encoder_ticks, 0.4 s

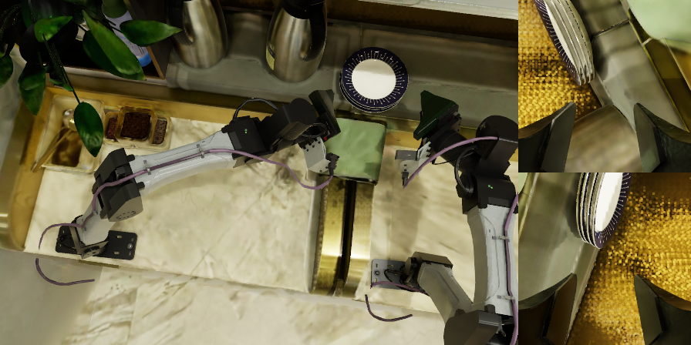R joints -4 61 49 -20 -41 -117, 348 -335 249, 68 62 -40, 24 33 91, 61. L joints -61 125 111 -18 -8 92, 350 -120 210, 53 -67 -52, -22 48 -85, 61. Camera -42 -21 1087, 24 3 -97, 11 -99 0
2004,2745,2610,1818,1579,712,61,1350,3465,3313,1839,1955,3100,61

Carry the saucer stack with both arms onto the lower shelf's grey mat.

1975,2710,2608,1720,1581,718,62,1330,3405,3239,1933,2013,3057,62
